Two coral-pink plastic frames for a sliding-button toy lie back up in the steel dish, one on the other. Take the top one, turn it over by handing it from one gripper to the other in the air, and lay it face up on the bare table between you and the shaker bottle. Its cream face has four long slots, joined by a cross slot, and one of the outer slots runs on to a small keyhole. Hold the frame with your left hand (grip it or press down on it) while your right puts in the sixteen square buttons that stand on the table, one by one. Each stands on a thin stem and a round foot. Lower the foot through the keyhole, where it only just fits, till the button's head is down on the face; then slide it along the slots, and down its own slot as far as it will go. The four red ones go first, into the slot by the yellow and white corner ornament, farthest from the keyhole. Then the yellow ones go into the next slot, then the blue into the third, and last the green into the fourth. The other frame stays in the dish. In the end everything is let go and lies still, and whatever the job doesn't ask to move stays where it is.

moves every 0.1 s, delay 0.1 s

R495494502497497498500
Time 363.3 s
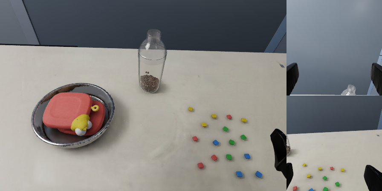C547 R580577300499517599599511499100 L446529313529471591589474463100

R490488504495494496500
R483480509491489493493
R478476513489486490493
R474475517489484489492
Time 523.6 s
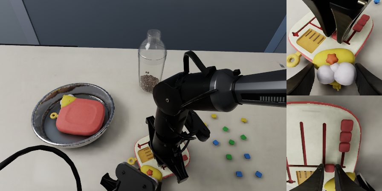C547 R517620304497600500539501408013 L511624295544554571585500447055

R511503493496500498490
R513504492496500498490
R516504491497500497490
R515504491497500497490
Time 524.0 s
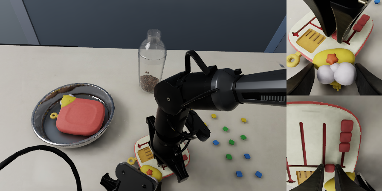C547 R517620304495600499539501408013 L511624295544554572585501447055

R514504491497500497490
R514504491496500496490
R514504492496500496490
R514504492496500496490
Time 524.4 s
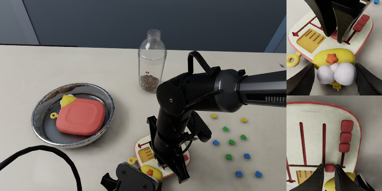C547 R518620304495600500539502408013 L511624295544554571585501447055

R513504491496500496490
R513504492496500496490
R511504493497500496490
R509503495497500497490 L498499502
R507502496498500497490 L498499503
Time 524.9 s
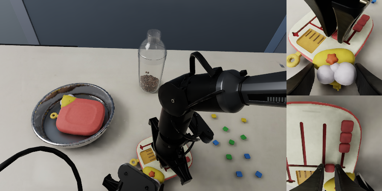C547 R519620303496600498539500408013 L512625294545555570584500446055

R506502497 L497499503
R505502497 L497499503
R504502497 L497499503
R504502498 L497499503
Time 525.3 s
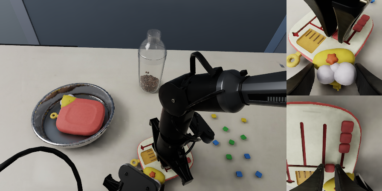C547 R520620303497600498539499408013 L512625294546555570584500445055

R503502498 L497499503
R503502498 L497499503
R503501499 L497499503
R502501499 L498499503
R502501499 L498499503
R502501499 L498499503
R502501499 L498499502
L498499503
L498499502
L498499502
L497499503
R498501500 L498499503
R495502501 L498499502
R495503501 L498499502
R493504501 L498500502
R491504503 L498500502
R491504503 L498499502
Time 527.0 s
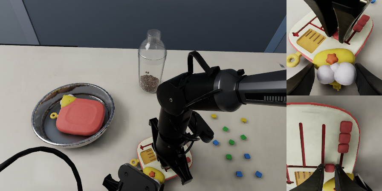C547 R519620303498600497539498408013 L512625294545555570584500446055

R491504503
R491504503
R492503502 L502499500
R493503502 L502499500
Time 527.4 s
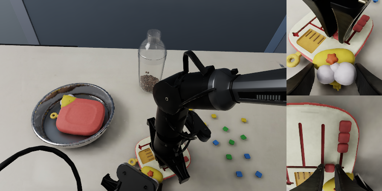C547 R518621303498600496539497408013 L511625294544555571585500447055

R493503502 L502498500
R493503501 L502499500
R493503501 L502499500
R494503501 L502498500
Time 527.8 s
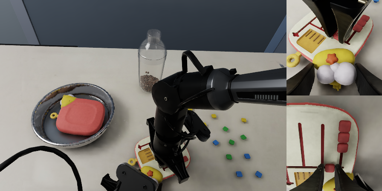C547 R518621303499600496539497408013 L511625294544555571585500447055

R494503501 L502499500
R495502502 L502499499
R495501502 L503499499
R495501502 L503499499
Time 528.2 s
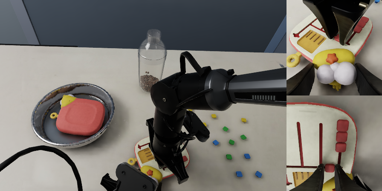C547 R518621303499600496539496408013 L511625295544555571585500447055

R496501502 L503499499
R496501503 L502499499
R496501502
R496500502
R497500502
R498500502
R498500502 L501500498
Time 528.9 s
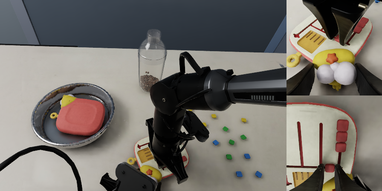C547 R518621303499600496539497408013 L510625295544555572585501447055

R498500501 L501500498
R498500501 L501500498
R499499497 L501500498
R500498493 L501500499
R502498489 L501501499
R504498486 L501500498
R505498485 L501500499
R506497484
R505497489
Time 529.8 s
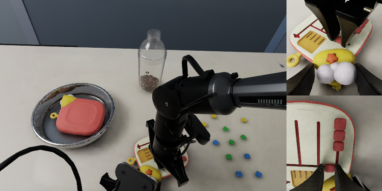C547 R518621302497600499539500408013 L510625295544555572585501447055

R505497494497500499490
R503497497497499498490
R502497500497499498490
R502497499497500499490
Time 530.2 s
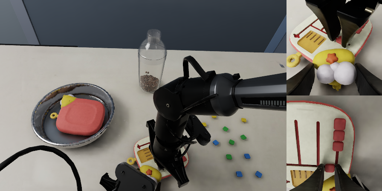C547 R518621302498600498539499408013 L510625295544555572585501447055

R503497500
R505497501
R508498500
R510498499
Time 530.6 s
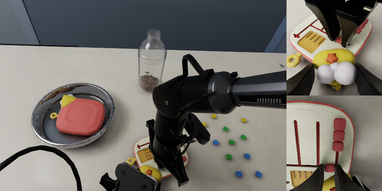C547 R518621302497600497539498408013 L510625295544555572585501447055

R512499498
R512499498
R511499498
R511498498
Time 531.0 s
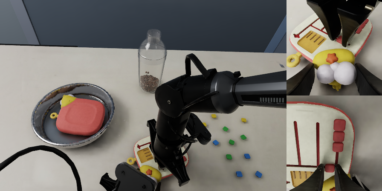C547 R518621302496600497539499408013 L510625295544555572585501447055

R511498498
R509498499
R508499499
R506499499
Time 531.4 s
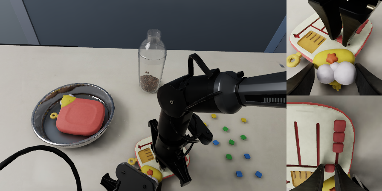C547 R519621302496600497539499408013 L511625295544554571585500447055

R505499500
R504499500 L498501500
R504499500 L498501500
R503500499 L497501501
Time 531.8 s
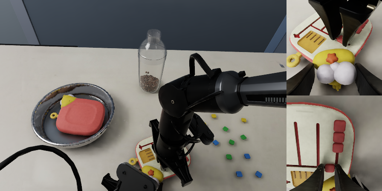C547 R519621302496600497538498408013 L511624295545554571585500447055

R503500499 L497501500
R502500500 L497501501
L498501501
hold
